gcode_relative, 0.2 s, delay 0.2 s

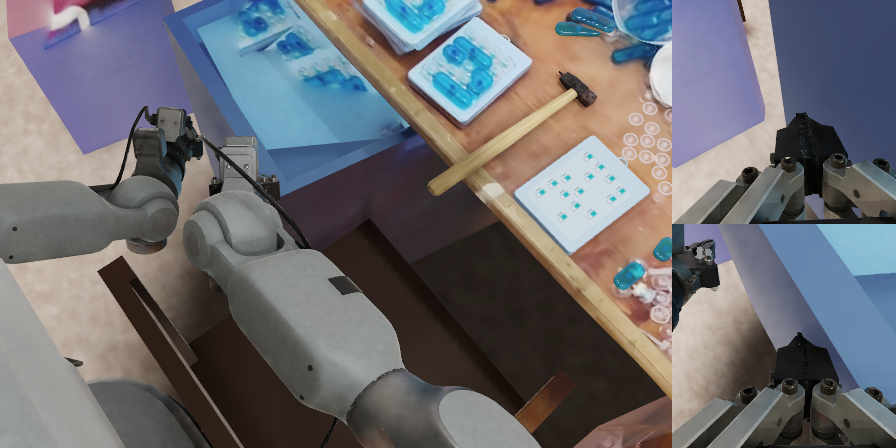R 367 265 -171, 35 50 -80, 82 -57 0, 0. L 372 498 -318, 52 63 -57, 76 -65 -2, 0. Camera 171 -198 777, 24 32 -92, 80 -60 0

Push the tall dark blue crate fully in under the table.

T1 G91 G1 X-5.5 Y0.0 Z-2.2 A1.7 B-1.5 C-1.4 S0.0
T2 G91 G1 X2.2 Y0.3 Z1.4
